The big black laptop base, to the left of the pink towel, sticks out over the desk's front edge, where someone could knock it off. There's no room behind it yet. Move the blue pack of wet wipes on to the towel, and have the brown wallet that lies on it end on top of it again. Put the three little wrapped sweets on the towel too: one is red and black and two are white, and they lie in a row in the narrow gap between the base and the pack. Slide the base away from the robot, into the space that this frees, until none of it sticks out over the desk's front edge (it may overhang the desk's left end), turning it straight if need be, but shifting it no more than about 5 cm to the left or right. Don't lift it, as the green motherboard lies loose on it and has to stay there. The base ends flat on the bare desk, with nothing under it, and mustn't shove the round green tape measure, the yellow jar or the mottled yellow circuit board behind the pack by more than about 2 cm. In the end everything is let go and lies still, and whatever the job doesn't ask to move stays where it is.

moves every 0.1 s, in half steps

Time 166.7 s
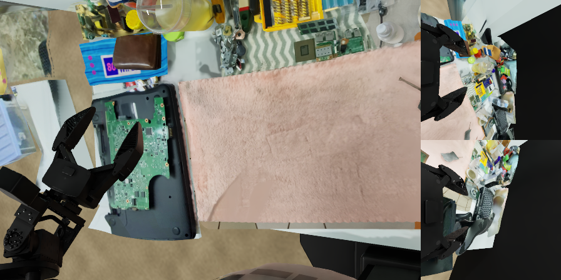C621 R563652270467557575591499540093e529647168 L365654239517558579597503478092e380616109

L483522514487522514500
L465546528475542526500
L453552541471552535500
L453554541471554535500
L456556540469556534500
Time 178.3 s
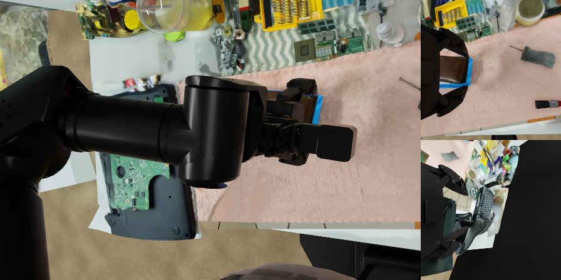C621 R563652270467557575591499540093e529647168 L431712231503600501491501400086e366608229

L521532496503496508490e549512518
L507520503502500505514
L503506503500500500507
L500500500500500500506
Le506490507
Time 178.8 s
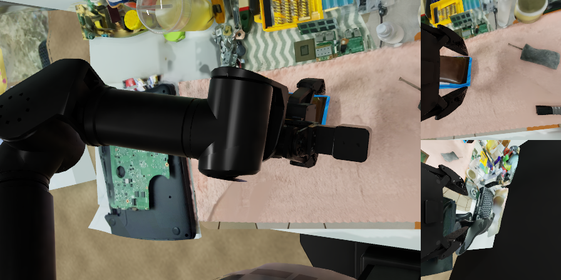C621 R563652270467557575591499540093e529647168 L433715231501600502492502400091e371609231

Le506490507
L498500504
hold
hold
hold
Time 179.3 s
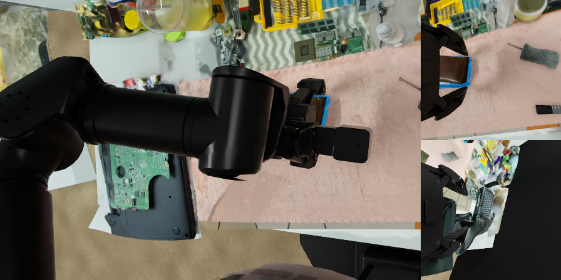C621 R563652270467557575591499540093e529647168 L433715231501600502492502400092e372608232

hold
hold
hold
hold
L497468501
L495436502
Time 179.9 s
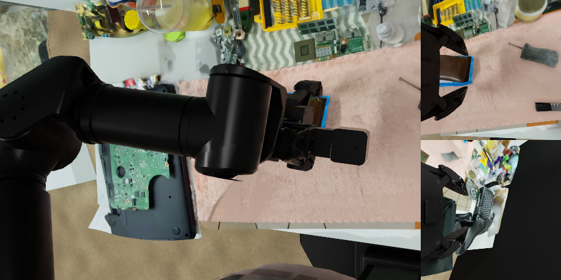C621 R563652270467557575591499540093e529647168 L432711230500600501492501400092e370606232

L466424513e459432513
L433430518e433404507
L389442527
L375452521
L362470515499496502489
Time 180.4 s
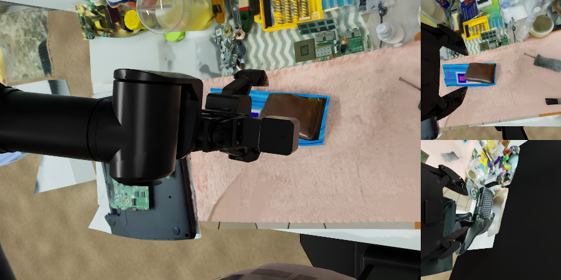C621 R563652270467557575591499540093e529647168 L410696236501600502492502400091e351586227

L356482513497492501489
L350494508497490501479
L348500507497490501484
L351504501497488503478
L348506507497488503484
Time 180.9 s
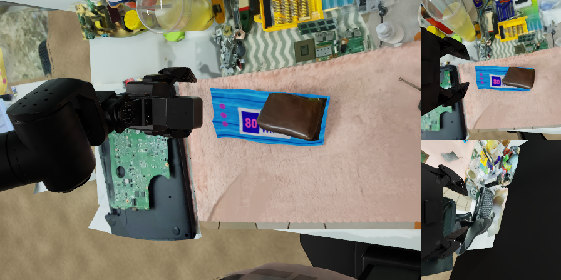C621 R563652270467557575591499540093e529647168 L374695240501600501498501400065e329574201

L353512507497488501478
L352516508499486502484
L369522505498490499486
L379526505500492500493
L383530507500494500493
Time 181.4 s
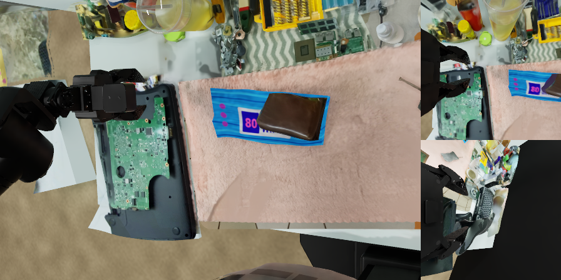C621 R563652270467557575591499540093e529647168 L340700242501600500503500400043e323580179

L386534506500494500495
L393532505499494502494
L404530499
L443518496
L476506494
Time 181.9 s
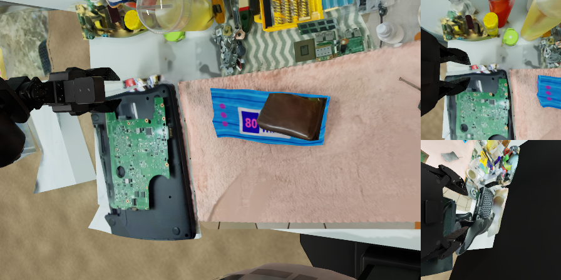C621 R563652270467557575591499540093e529647168 L320706244500600500506500400037e323577185

L502502496
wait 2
L512500503497528497500
L523500508496556494500
L520500509496562494500
L519502506494562495500
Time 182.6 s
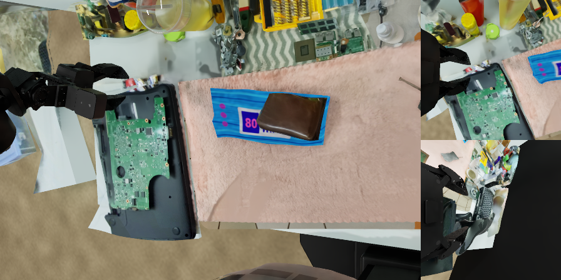C621 R563652270467557575591499540093e529647168 L325706245505600497468498405037e326575193

L518500508494562495500
L518498513495564496500
L517500512495564496500
L521500512494562493500
L520502513494562493500
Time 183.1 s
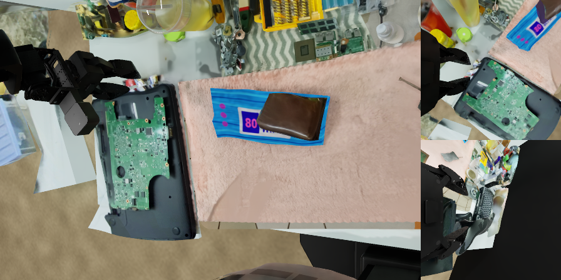C621 R563652270467557575591499540093e529647168 L331705248507599489420499439037e334573210

L520504513496564494500
L523508512495564498500
L526510511492562499500
L527512512492564499500
L524512511492564499500
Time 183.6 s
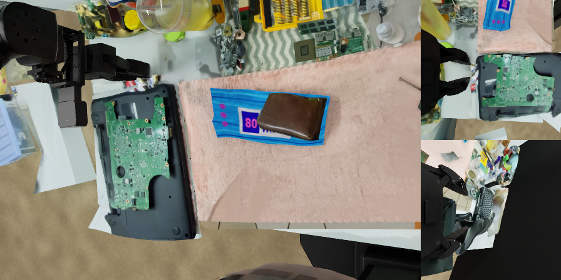C621 R563652270467557575591499540093e529647168 L336707251500598481400499495037e344575223

L518508504494536499500
L512504499498510499500e502506501
L502502496e492506492
hold
hold
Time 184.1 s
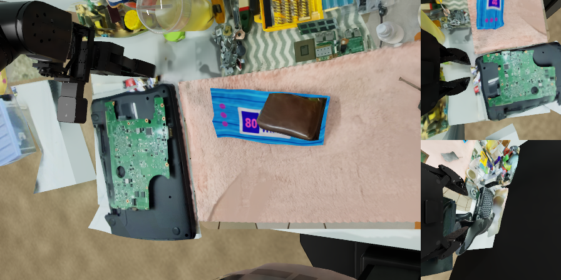C621 R563652270467557575591499540093e529647168 L338708251499598479400500505037e347576226

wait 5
L498504499
L499508497
L500510500
L499510502
L501510503
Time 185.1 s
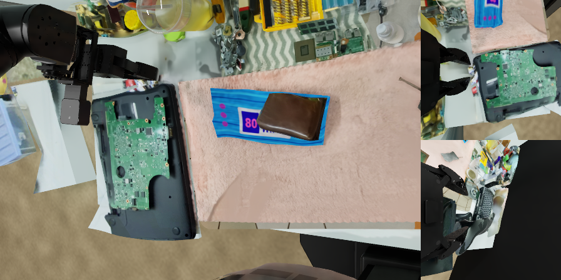C621 R563652270467557575591499540093e529647168 L338710250499598479400500505037e347577226

L501508503
L501508503
L501510503
L501510503
L501510503
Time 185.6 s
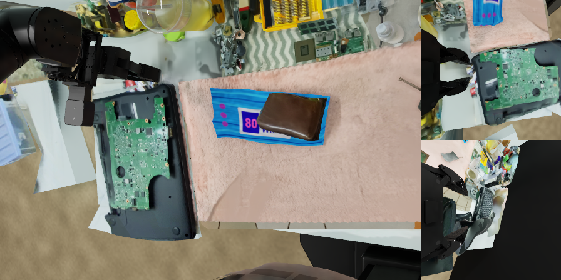C621 R563652270467557575591499540093e529647168 L338713249499598479400500505037e347579226

L501510503
L501508503
L500504504500498500463
L502502505500498500463
L500500504502500501471
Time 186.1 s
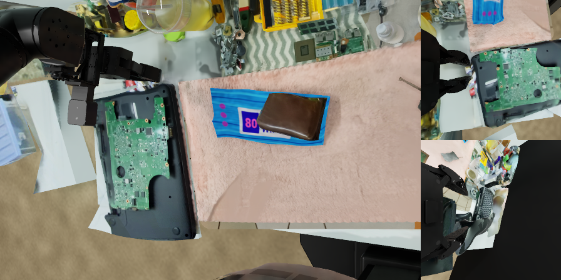C621 R563652270467557575591499540093e529647168 L338714249499598478400500504030e348580226

L501500503502500501471
L503500503501500498471
L501500503
hold
hold
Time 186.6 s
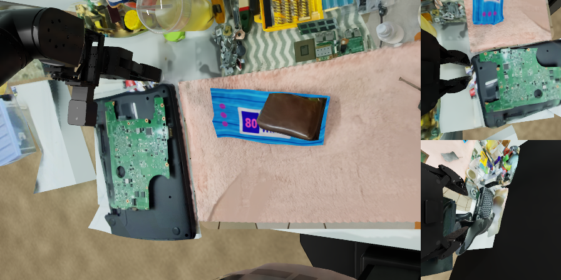C621 R563652270467557575591499540093e529647168 L338714249499598479400500505030e347579226

hold
L508466506
L517432510
L552440477502494501490
L580468437502488501490
L604488400498486495490
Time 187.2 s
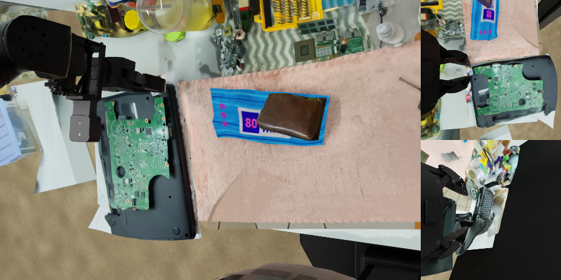C621 R563652270467557575591499540093e529647168 L350705242498598479400498498030e340571219

L607494397500486496490
L591514409498488495490
L574532428498492495490
L538540460
L519538478
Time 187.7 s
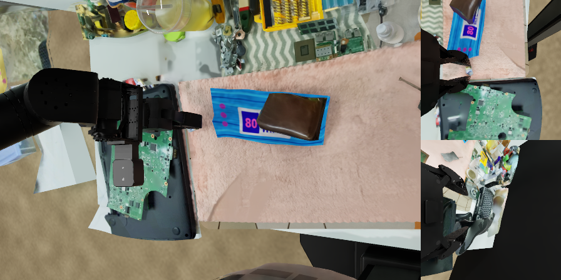C621 R563652270467557575591499540093e529647168 L367711225502598479400500490030e335573212

L503522497500500500514
L500508500500500500510
L497502501500500500508
L496502500
L494502499
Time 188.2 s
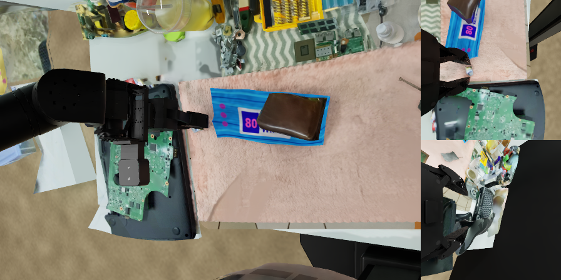C621 R563652270467557575591499540093e529647168 L368712225503598479400501490038e336575213

L494500499
L496500500
hold
hold
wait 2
L492470508
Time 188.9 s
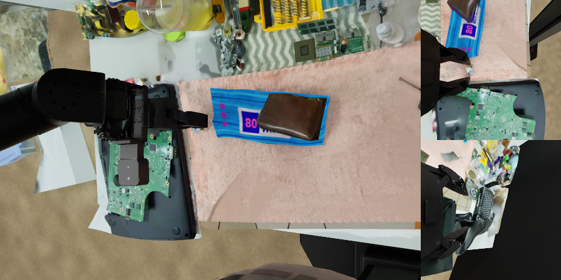C621 R563652270467557575591499540093e529647168 L367712225502598479400500490038e336575213

L487440514
L459448543500484500500
L431468566499470497500
L402486581498466499496
L395496584497464501500
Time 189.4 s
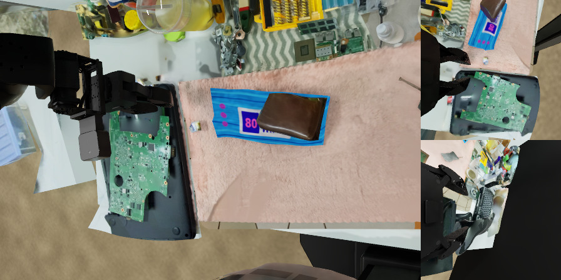C621 R563652270467557575591499540093e529647168 L350703237508597476404501471037e336572213

L397504579497466501494
L400510572497468501500
L418526551499474502500
L433540533501482503500
L468528512499492502500
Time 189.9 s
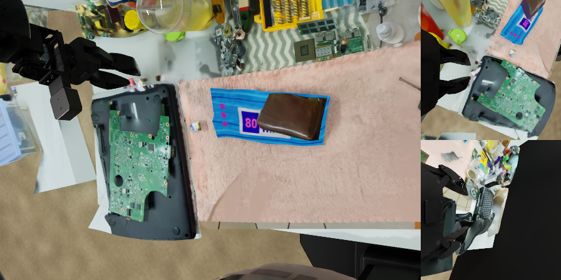C621 R563652270467557575591499540093e529647168 L329707250513597477414500450033e346586223

L491512505
L507502503
L509502504
L509502504
L509500504
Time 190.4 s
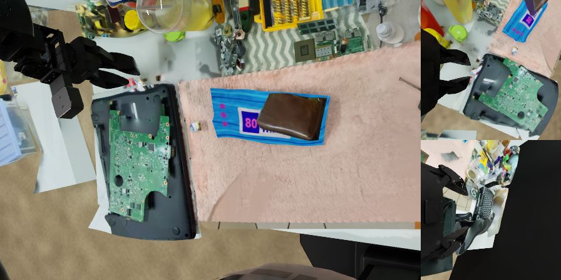C621 R563652270467557575591499540093e529647168 L328708250512597477414499450033e347589224

L505500502
L504500502
hold
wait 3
L501504498
L501508498
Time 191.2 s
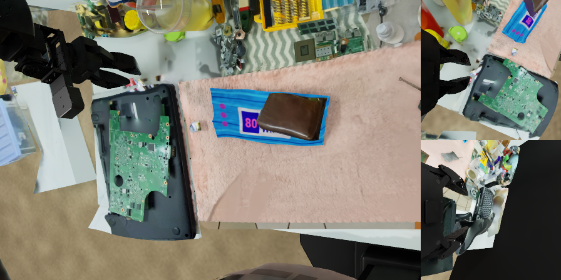C621 R563652270467557575591499540093e529647168 L329708250513597477414499450033e347589224

L501512498
L501512498
L501510498
L500508500
L500510500e508516501
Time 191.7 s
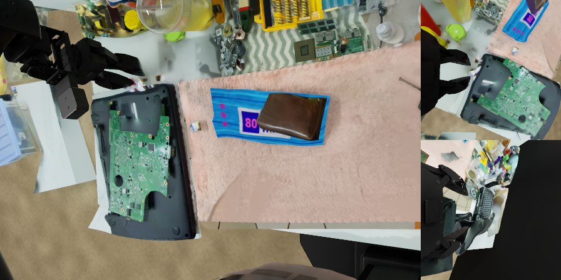C621 R563652270467557575591499540093e529647168 L330711250513597477414499449033e348591224

L501510498
L502510496
L501510498e508518501
L499512497e510520502
L500508500
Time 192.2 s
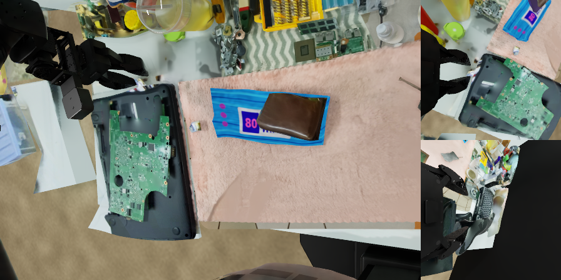C621 R563652270467557575591499540093e529647168 L330713250513597478414500449033e349593224

L497504497500500500467
L496502498500500500467
L496502498500500500477e504510500
L496502498499500502485
L496502498499500502485
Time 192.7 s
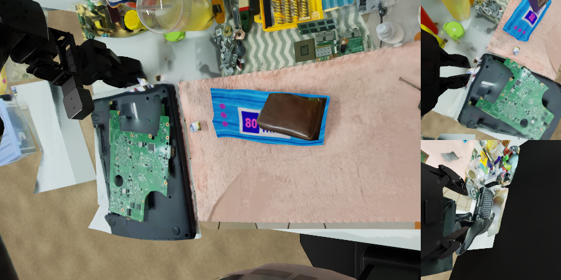C621 R563652270467557575591499540093e529647168 L330714250513597478414500449016e349593224

L498500499500500500485
hold
L498466505
L498432510
L536424507503504499490
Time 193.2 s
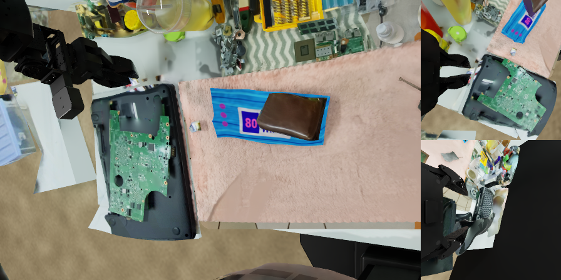C621 R563652270467557575591499540093e529647168 L330706250511597477413498450016e346586223

L575438489501506498490
L620464466501510494490
L633484456502512495490
L637498447501512494490
L625504451500512496490
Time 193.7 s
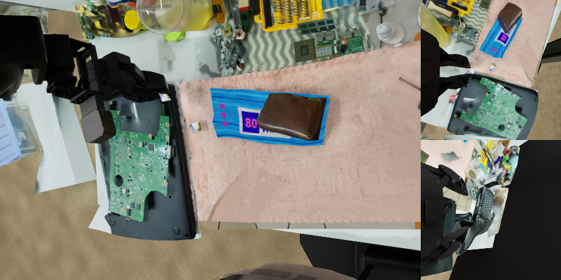C621 R563652270467557575591499540093e529647168 L357701241510597477409499458016e337570215

L585530461499508497490
L549554474
L520554485
L509542491
L501522503500502500514
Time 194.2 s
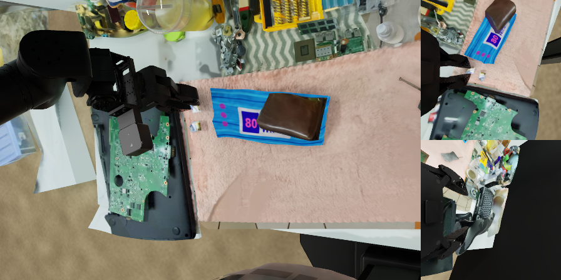C621 R563652270467557575591499540093e529647168 L366711236510597476408500460016e340575218

L502508501500502500510
L501500503500500500508e496506494
Le494504493
hold
hold
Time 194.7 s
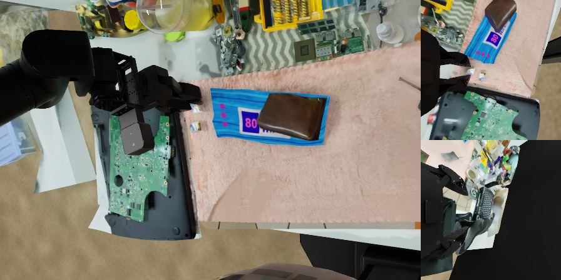C621 R563652270467557575591499540093e529647168 L366712236510596476408499460024e339575218

hold
L497464507
L492428512
L453434527504504500507
L410458534507512499507
L373482540509512504513
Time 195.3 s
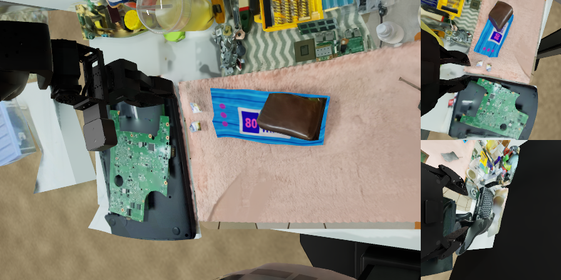C621 R563652270467557575591499540093e529647168 L354701241509597477406501467030e336570214

L363496542509512504510
L364508536509514504514
L368516531508514506510
L398534518503510503507
L424552508
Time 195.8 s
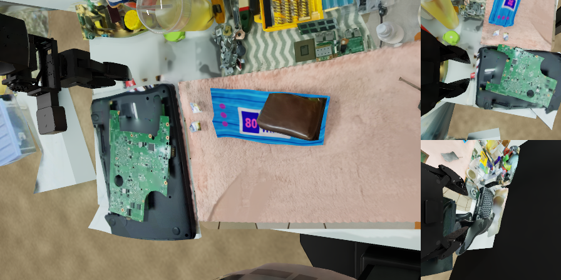C621 R563652270467557575591499540093e529647168 L324705249505598483403501478045e339576218

L461538498
L483514495
hold
hold
hold
L499516497
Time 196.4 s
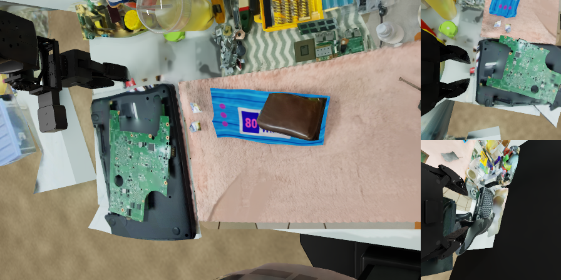C621 R563652270467557575591499540093e529647168 L320708248504598482402500478046e342581220

L499530493
L499534488
L501528492
L502516496500502500460
L501506498500502500460
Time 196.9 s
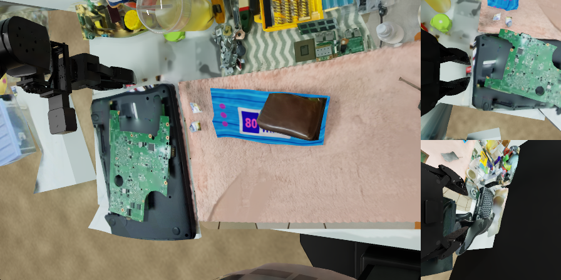C621 R563652270467557575591499540093e529647168 L320714247504598482402500479035e343584221

L500502500500500500463
L500502500500500500468
L500502500500500500468
L500502500500500500468
L505464504
L509428510
L551428514503496499490
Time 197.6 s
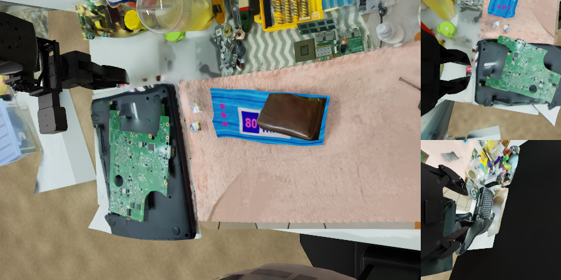C621 R563652270467557575591499540093e529647168 L322706248503598482402499478033e340579219

L592448504503492499490
L632472493502490496490
L646488493502488496490
L649498485500488496490
L643502485499490497490
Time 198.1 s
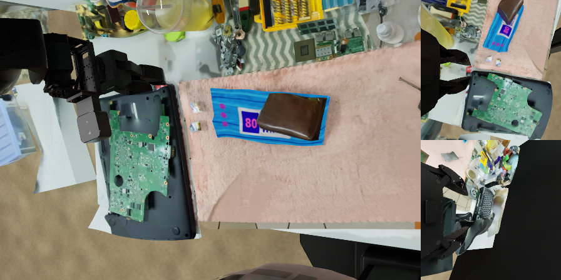C621 R563652270467557575591499540093e529647168 L350701246504598483405499468033e335570213

L601530484
L563554482501500498490
L527558479
L513546486
L502524496498500499514
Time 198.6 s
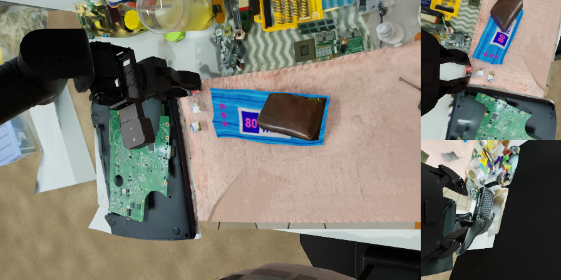C621 R563652270467557575591499540093e529647168 L365712243506598483406500465033e339576218

L498508499500500500509
L500502500500500500507
hold
hold
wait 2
L499466502
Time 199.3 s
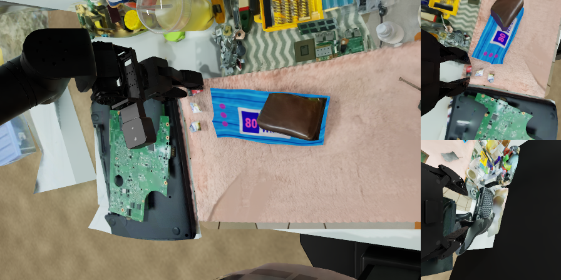C621 R563652270467557575591499540093e529647168 L365712243506598483406500465041e338576216

L498432505
L496428498502484501500
L493440482502468501500
L489460456503450499507
L486472448503436499507
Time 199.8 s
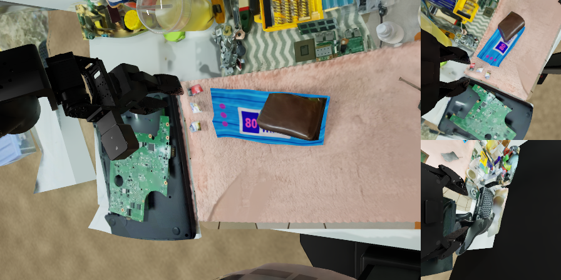C621 R563652270467557575591499540093e529647168 L362698238508599486419498441044e329573196

L490480434501432498509
L495480438503432497506
L506482443505430494508
L499478447508424497506
L486480437504428500508
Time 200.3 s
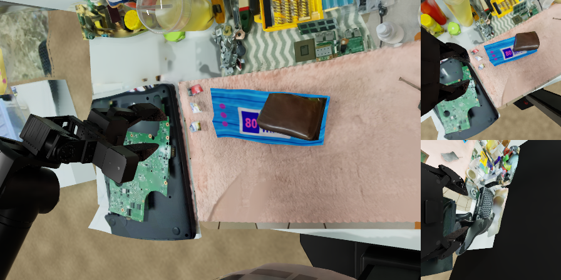C621 R563652270467557575591499540093e529647168 L357694222513599494470499405054e331598147

L486484433503432499506
L482488428504432495509
L484490423507434490507
L479494419509432489510
L478496418509432489508
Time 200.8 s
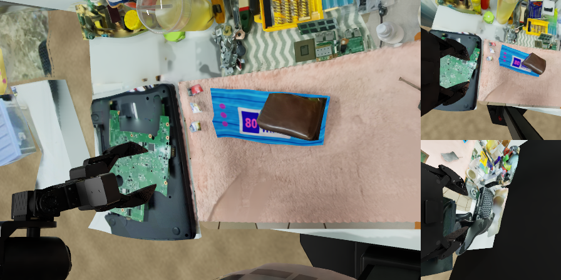C621 R563652270467557575591499540093e529647168 L352691203519598510530504405066e353601116

L477500415508432488511
L475500414508432488508
L475502412508432488511
L474502412509432489508
L472504411507432490511e589452463
